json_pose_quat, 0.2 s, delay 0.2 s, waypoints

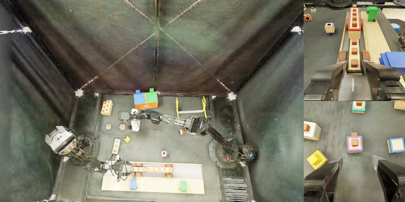R 164 187 63, -7 63 -77, 99 11 0, 51. L -124 129 64, 0 -90 -44, -100 0 1, 31. Camera -224 7 1240, 44 1 -90, 3 -100 0
{"right": {"position": [0.164, 0.187, 0.063], "rotation": [0.252, -0.629, -0.699, -0.227], "gripper": 0.051}, "left": {"position": [-0.124, 0.129, 0.064], "rotation": [0.377, 0.603, -0.596, 0.372], "gripper": 0.031}}

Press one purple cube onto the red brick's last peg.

{"right": {"position": [0.159, 0.200, 0.059], "rotation": [0.258, -0.625, -0.700, -0.228], "gripper": 0.052}, "left": {"position": [-0.126, 0.132, 0.060], "rotation": [0.373, 0.599, -0.604, 0.370], "gripper": 0.000}}
